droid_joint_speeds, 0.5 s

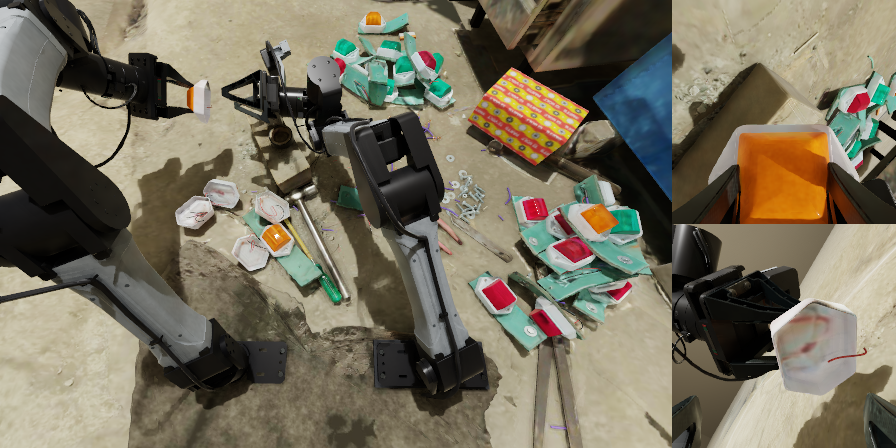R joints 24 149 105 60 -68 74, 482 199 170, -5 99 10, 50 11 -86, 81. L joints 25 125 117 -64 39 -53, 483 294 167, 48 -48 -74, 78 -15 61, 42. Camera 62 -2 563, 37 0 -93, 1 -100 1

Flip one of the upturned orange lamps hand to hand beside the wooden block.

[0.02, -0.29, -0.16, -0.98, 0.17, -1.12, 0.17, -0.07, 0.12, -0.01, 0.33, -0.42, 0.45, 1.00]
